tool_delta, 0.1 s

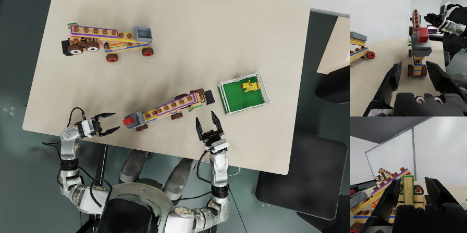R 102 703 48, -33 -32 89, 92 8 38, 51. L -230 807 39, 95 6 32, 32 -1 -95, 52. Camera 935, 0 100 7, 100 0 0

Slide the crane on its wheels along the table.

R499502499500500500501 L467512511498502501500
